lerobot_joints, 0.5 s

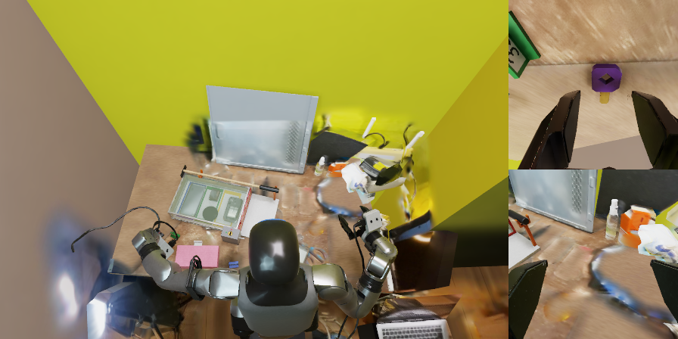R joints 4 -26 -55 -34 25 52 62, 232 -273 191, 88 37 -30, 37 -93 -4, 82. L joints -25 76 -7 48 84 -61 -17, 212 439 29, 22 23 -95, -73 68 -1, 43. Camera -143 41 1156, 50 1 -87, -3 -100 -2
{"right_j1.pos": 3.8, "right_j2.pos": -26.1, "right_j3.pos": -55.4, "right_j4.pos": -33.9, "right_j5.pos": 24.7, "right_j6.pos": 51.7, "right_j7.pos": 61.5, "right_grip.pos": 100, "left_j1.pos": -25.2, "left_j2.pos": 76.5, "left_j3.pos": -7.3, "left_j4.pos": 48.0, "left_j5.pos": 84.4, "left_j6.pos": -60.9, "left_j7.pos": -17.5, "left_grip.pos": 52}

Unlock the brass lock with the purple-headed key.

{"right_j1.pos": 3.8, "right_j2.pos": -26.1, "right_j3.pos": -55.4, "right_j4.pos": -33.9, "right_j5.pos": 24.7, "right_j6.pos": 51.7, "right_j7.pos": 61.5, "right_grip.pos": 100, "left_j1.pos": -26.6, "left_j2.pos": 74.6, "left_j3.pos": -9.3, "left_j4.pos": 50.1, "left_j5.pos": 87.2, "left_j6.pos": -59.2, "left_j7.pos": -14.9, "left_grip.pos": 51}
